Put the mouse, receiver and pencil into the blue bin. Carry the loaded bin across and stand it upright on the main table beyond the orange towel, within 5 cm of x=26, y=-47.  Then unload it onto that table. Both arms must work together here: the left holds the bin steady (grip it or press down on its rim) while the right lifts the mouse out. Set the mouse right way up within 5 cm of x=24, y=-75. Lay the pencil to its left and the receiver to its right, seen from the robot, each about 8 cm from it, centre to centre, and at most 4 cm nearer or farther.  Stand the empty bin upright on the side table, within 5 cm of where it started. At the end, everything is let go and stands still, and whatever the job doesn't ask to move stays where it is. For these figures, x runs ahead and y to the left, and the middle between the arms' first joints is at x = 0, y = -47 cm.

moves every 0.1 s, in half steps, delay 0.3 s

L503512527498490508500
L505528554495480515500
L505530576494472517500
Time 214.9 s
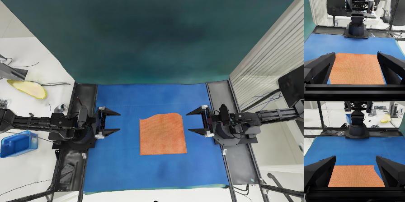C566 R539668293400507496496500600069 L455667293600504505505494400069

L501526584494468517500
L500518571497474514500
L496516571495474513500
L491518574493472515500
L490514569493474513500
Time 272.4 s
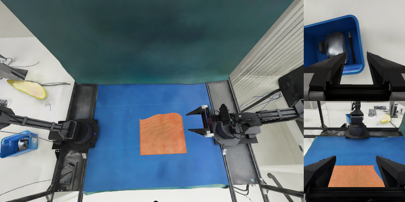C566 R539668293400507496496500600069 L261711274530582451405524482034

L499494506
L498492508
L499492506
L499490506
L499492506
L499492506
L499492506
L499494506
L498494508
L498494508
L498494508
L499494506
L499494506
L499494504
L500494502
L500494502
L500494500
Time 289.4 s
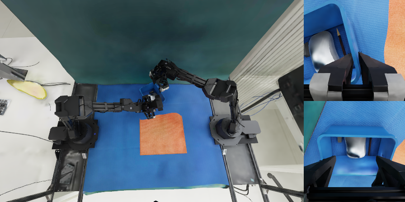C566 R504703360494600495551498414069 L500722334545583533522526406006

R471518474490500520500
R468538469489498522500
R469550469490498520500
R482532478493498513500
R491538482497498505500
R495542487
R498532487
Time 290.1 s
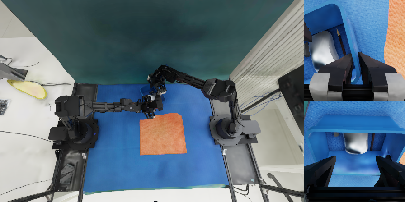C566 R499712357483598489551499414069 L500722334545583533522526406006

R498526487502496498500
R500522488
R500520488504496499500
R500512490
R500508490502498498500
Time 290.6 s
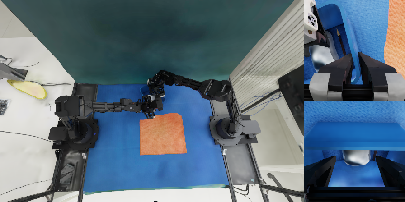C566 R497724356481597487550498413069 L500722334545583533522526406006

R500504490
R502500490
R502496492
R500496492
R500496492
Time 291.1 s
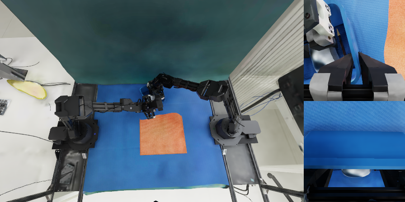C566 R497731355483598488550499414069 L499722334545583533522526406006

R502498490
R504494493
R505488495
R505482497
R503482496
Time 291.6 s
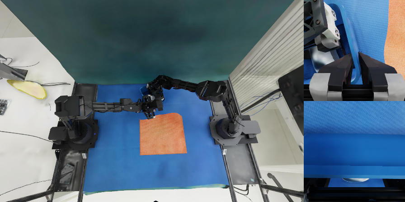C566 R497734355483598488551499414069 L499722334545583533522526406006

R505482497
R505482497
R503478496
R503480496
R503480495
R503478496
R502478498
R503480496
R502478498
R502478498
R505480497
R502478498
R503478496
R503478496
R503480496
R502478498
R502478498
R502478498
R502478498
R502478498
R502480498
R502480498
R500480500
R498486500
R498490500
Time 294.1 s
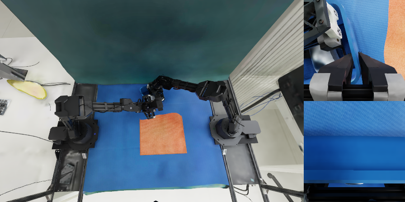C566 R497734354483598488551498414069 L499722334545583533522526406006

R498488502
R498490500502498500460
R498490502502498500460
R498490500502498500460
R496492499502500502460
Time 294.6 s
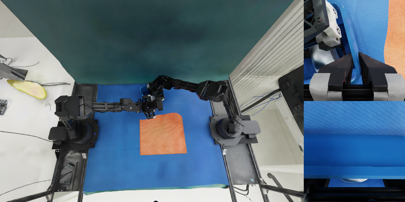C566 R497733354483598488551498414064 L500722334545583533522526406006

R496490501502500502460
R496470501
R496452501
R489424506501500506490
R483404515500500510490
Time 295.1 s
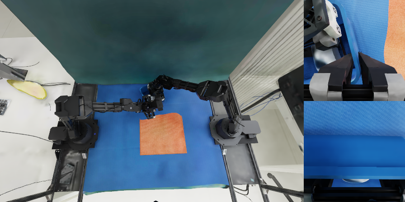C566 R498733354484598488551498414059 L499722334545583533522526406006

R478394518499500514490
R479392522499502514490
R491404525500502512490
R501414527500502510490
R531432520500500508490
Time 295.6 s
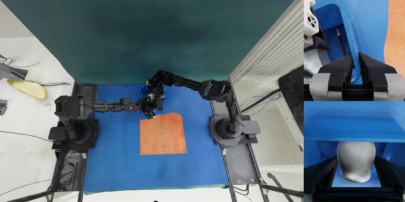C566 R497722354483598486552497415059 L499722334545583533522526406006

R556444513501498506490
R568458508
R574472499502490502490
R578482489502478500490
R566488487502478498490
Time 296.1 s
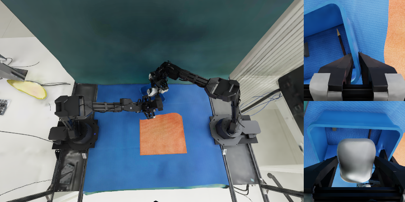C566 R502706357479596484553498415059 L499722334545583533522526406006

R565492481502472498490
R570496477505464497490
R578500477505460497490
R580504479503462496490
R582510486503462496490
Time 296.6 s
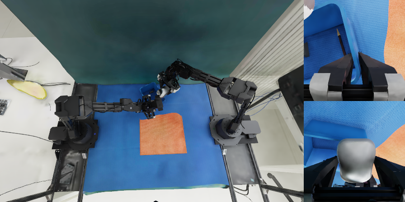C566 R517703353482597482569499427059 L499722334545583533522526406006

R584516490503462496490
R556514495502476498490
R555520501500476498490
R563526501502470498490
R555524503500476498490
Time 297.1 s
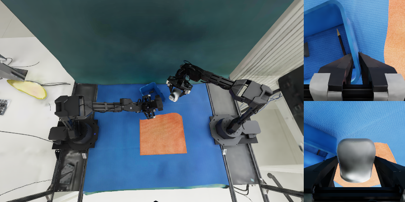C566 R533704349490598481587499451059 L499722334545583533522526406006

R557528510500478500490
R563536511500474500490
R559534512500478500490
R558536514498478498490
R554534513498478498490
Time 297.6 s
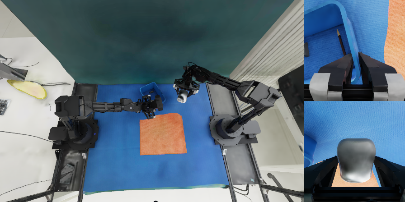C566 R545707348494598480596500471059 L499722334545583533522526406006

R549534512498482498490
R541530510500486500490
R535526509500488500490
R527522509500490500490
R523520507498492498490
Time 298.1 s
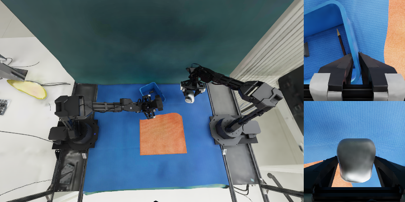C566 R559714351498598479600500491059 L499722334545583533522526406006

R517516506
R516516503498494500490
R515516505
R517516506498496500490
R517516506498494498490
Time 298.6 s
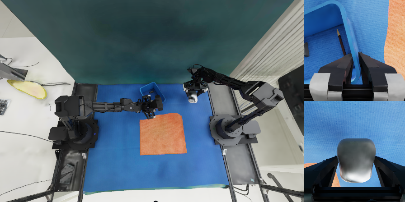C566 R564717352500598480600500499059 L499722334545583533522526406006

R513514505
R510512502
R504510501
R504510501
R504510503
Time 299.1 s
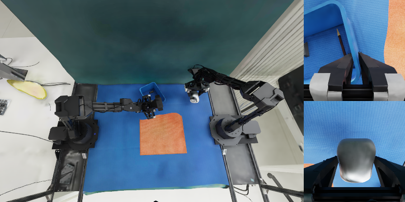C566 R566718352501598480600500503059 L499722334545583533522526406006

R504508503
R504508503
R502510502
R502510502
R502508500
R504508503
R502510502
R502510502
R502510500
R502508500
R504508503
R502510500
R502510500
R504510503
R502508500
R502510500
R502510500
R502510500
R502508500
R502508500
R502508502
R502536500
R502562500
R502574500
R502570498
R504552499
R505536497
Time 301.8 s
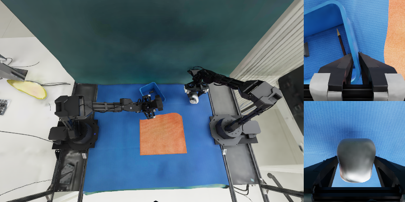C566 R567724353501598481600500504059 L499722334545583533522526406006

R504530499
R505528497
R505524497496502499514
R505518497496502499512
R505516497496502497510
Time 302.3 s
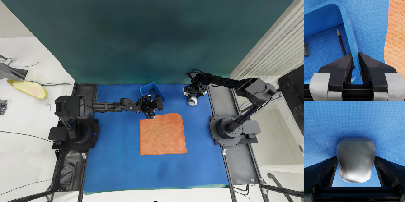C566 R566731353501598481600500504059 L499722334545583533522526406006

R505514497
R505514495
R505514495
R503512496
R505488495
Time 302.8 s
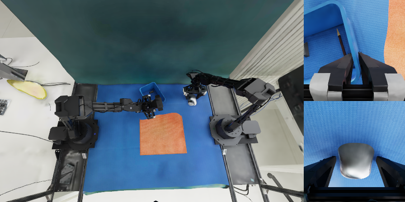C566 R567732353500598481600501504068 L499722334545583533522526406006

R503458496
R492416498498506500500
R476388505502510500500
R448396504506524499486
R423414499507534497486
R410438492507536497480
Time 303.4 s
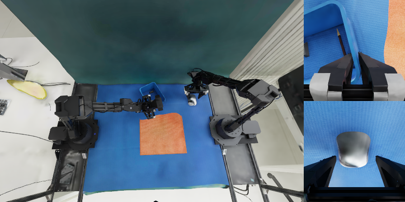C566 R567724351502597478600498501068 L499722334545583533522526406006

R410450492506536499487
R433468497504524499493
R433474499502524498485
R425474499503532496486
R437480499502524498492
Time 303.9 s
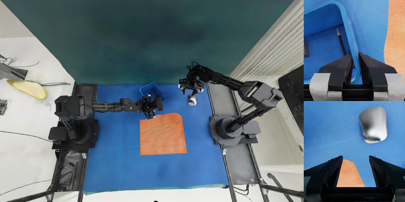C566 R553709350500598482596495474045 L499722334545583533522526406006

R431482498501524496489
R424482505499534496490
R438486504500524498494
R434488503500524498500
R423486509499534496500
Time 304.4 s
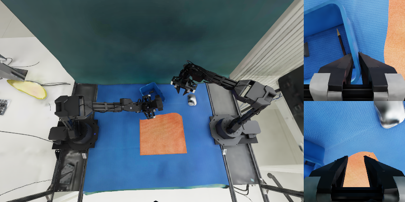C566 R542705350499599483589493455027 L499722334545583533522526406006

R438488506500524498500
R434492505498524498500
R424492511498532498500
R439494510498524498500
R433496507496524499500
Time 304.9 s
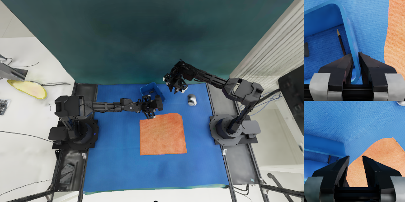C566 R528702351498599483574490433022 L499722334545583533522526406006

R422498511494532499500
R435498507496524499500
R440512486493514496500
R437524469487510495500
R440532463485508495500
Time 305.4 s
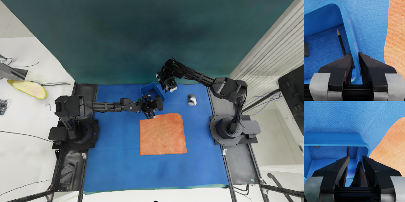C566 R515702354497598481555485418022 L499722334545583533522526406006

R455536469489504496500
R474538478495500497500
R482536486496500497500
R486530489
R490522488
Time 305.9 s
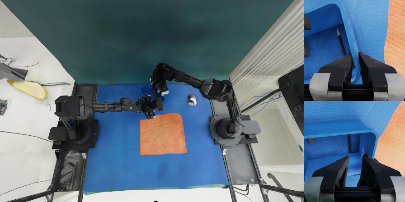C566 R505710349500596472548476416022 L499722334545583533522526406006

R492520488498500498500
R494520491
R496522491
R496518489500498498500
R496518489
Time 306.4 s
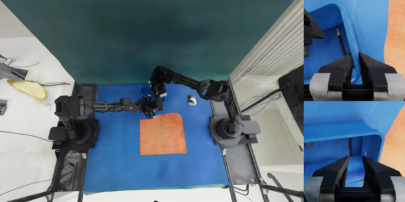C566 R504715349501596471548475416022 L499722334545583533522526406006

R496520489
R496518491499498496500
R498512491
R495504493
R493498494
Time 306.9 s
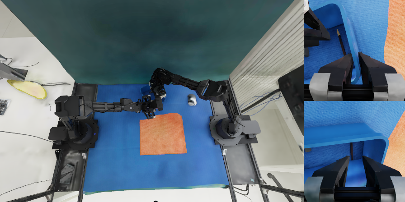C566 R504718348501596472548474416022 L499722334545583533522526406006

R493496493
R491496494
R493496494
R491496494
R493496496
R491494494
R491496494
R493496494
R491496496
R491496494
R493496496
R491496496
R493496496
R493496496
R491496494
R491494496
R491496496
R491494496
R491496494
R491494496
R491496494
R493494496
R491512496
R493528494502498498500
R493530493
R498534489501496496500
R497536487
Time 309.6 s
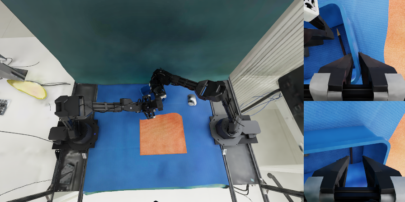C566 R504721348503596471547473416022 L499722334545583533522526406006

R498536487499498496500
R498532489
R498522489
R498522489
R498524489
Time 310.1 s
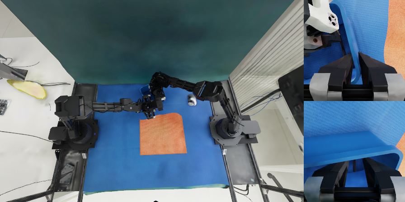C566 R504728348505596472547473416022 L499722334545583533522526406006

R498526489
R498524487
R497518487
R496514489
R497512487
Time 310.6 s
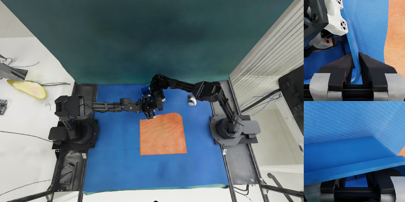C566 R504733347505596472547473416022 L499722334545583533522526406006

R497512485
R498512487
R498508487
R498508487
R498506489
R498506487
R498504489
R500506488499496496480
R498504487498496498480
R498504487498498498492
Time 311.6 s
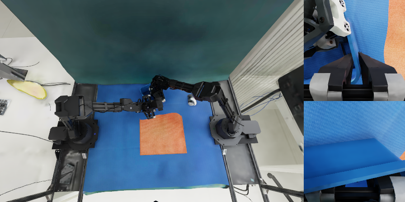C566 R504735347505596472547473416021 L499722334545583533522526406006

R496502491
R497502493
R496502491
R496502491
R496502491
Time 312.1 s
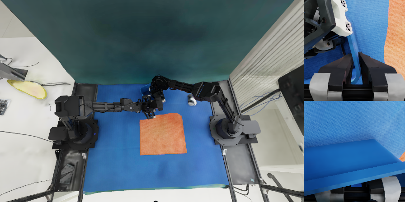C566 R504735347506596472547473416005 L499722334545583533522526406006

R496508489
R496508489
R500500500500500500497
R500500500
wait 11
R500480502
R497460505502500502497
R483430525510502510497
R466402546516502520497
R456378558523502527497
R456370567525504529497
R474384558520504524497
R490396549514504521497
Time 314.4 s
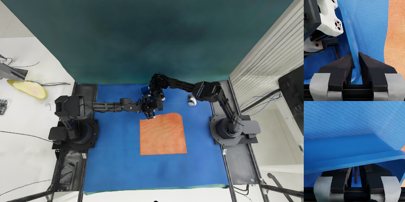C566 R503731348506597474548475416005 L499722334545583533522526406006

R523414525509498514497
R551426510508494512497
R564440499505492507497
R565456491505480505497
R565470483505468503497
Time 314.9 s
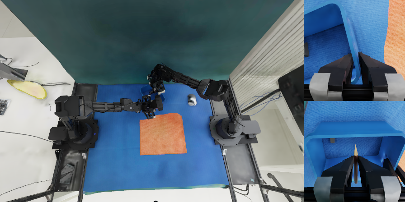C566 R501713357493599485551490414005 L499722334545583533522526406006

R559476479507460504497
R553482480506460501497
R550488484506460501497
R550492484505460503497
R553498488507460504497
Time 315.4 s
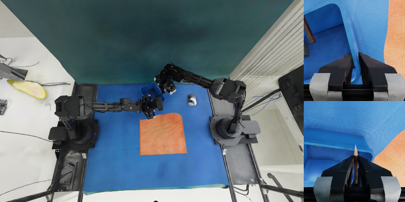C566 R515709353496599485569492428005 L499722334545583533522526406006

R554504495507460504497
R555510501507460506497
R556514505505460505497
R557522512505460505497
R558526514505460505497
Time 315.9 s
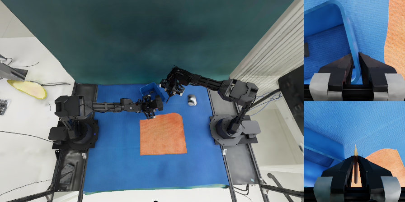C566 R527711349501599488589493455005 L499722334545583533522526406006

R551528519505466505497
R545526519503474505497
R533518519501482504497
R525512517501486504497
R519508516503488505497
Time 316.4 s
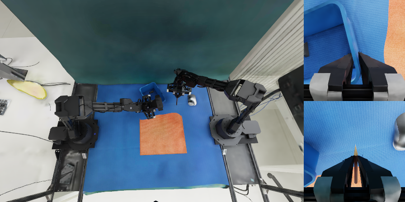C566 R539719351503599490599496485005 L499722334545583533522526406006

R516508513503490505497
R514506511501492504497
R510500510501494504497
R508500510501496504497
R508502510501494504497
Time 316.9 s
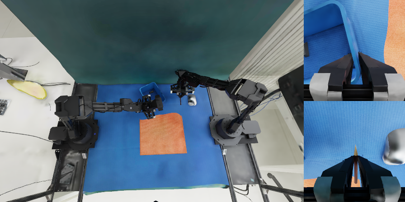C566 R544723353503599490600497496005 L499722334545583533522526406006

R510504512501494504497
R508502510502496502497
R505500507
R501498506
R499496506
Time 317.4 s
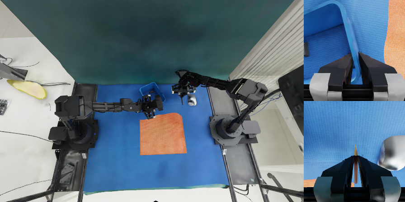C566 R547725354502599490600498502005 L499722334545583533522525406006

R501496504
R501498504
R501496504
R501496506
R499496506
R499496506
R499496506
R499496506
R499496506
R499496504
R499496504
R499496504
R498496502
R498496502
R498496502
R498496502
R498496502
R498496502
R498496502
R498496502
R498496502
R498496502
R498516502
R498536502
R500548498
R505552495
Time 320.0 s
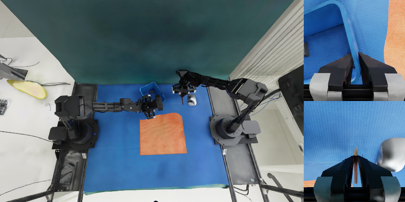C566 R547725355502600490600499503005 L499722334545583533522525406006

R506544493
R506534493
R506530493
R506530493
R507524493496500497519
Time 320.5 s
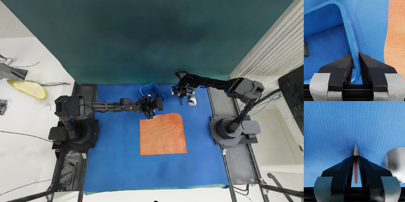C566 R546731356500600492600500503005 L499722334545583533522525406006

R508518491496500497519
R507516493496500497513
R506514493
R506514493
R507514493
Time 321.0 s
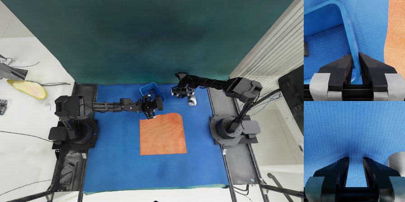C566 R546734356500600492600501503020 L499722334545583533522525406006

R507514493
R507488493
R506460493
R497420495498506498500
R487386502502512502500
R473396501501526504500
R462414498501536506500
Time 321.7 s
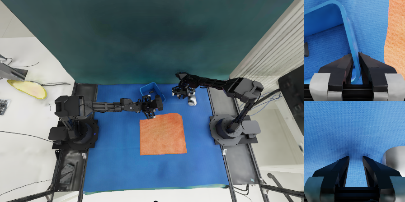C566 R548730354502599489600499503021 L499722334545583533522525406006

R455440499501542506505
R448452496502542509505
R444460497502540509505
R441462498502540509500
R436466503504540509500
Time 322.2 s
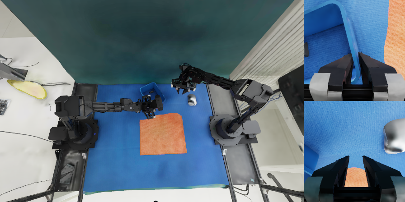C566 R544714355497599490598501480023 L499722334545583533522525406006

R432472505503540507500
R427482510503540507500
R424488511503540505500
R419494518505540505500
R414498521505540505500
